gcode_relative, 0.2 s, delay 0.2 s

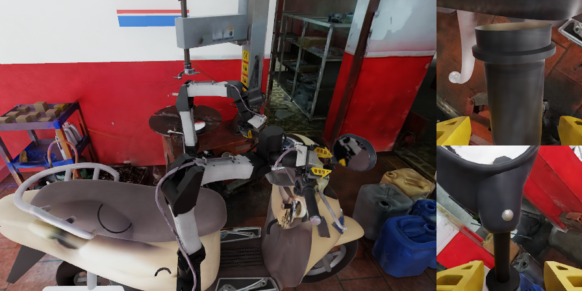R 439 -227 381, 93 -38 5, -24 -67 -70, 38. L 330 236 239, 43 1 -90, -79 -47 -38, 57. Camera 57 -787 817, 8 84 -53, 100 -9 0

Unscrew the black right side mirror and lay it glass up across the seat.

T1 G91 G1 X1.9 Y-0.2 Z-0.6 A0.0 B-0.3 C0.1 S37.6
T2 G91 G1 X0.6 Y-0.2 Z-2.4 A-0.1 B-0.1 C0.0 S56.8
